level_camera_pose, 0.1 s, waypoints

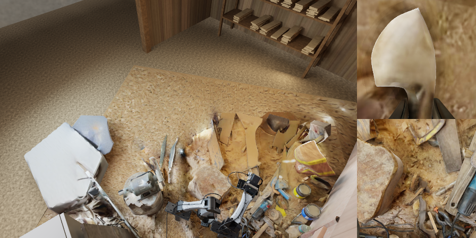R 503 1518 558, 18 88 43, 92 0 -38, 98. L 261 2018 396, 32 91 -27, -36 -15 -92, 21. Camera 1846, 0 79 61, 100 0 0
R626879390518588543592500462098 L565999349532591473464485408021

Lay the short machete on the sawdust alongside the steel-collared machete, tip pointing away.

L560983359531591472465484408000
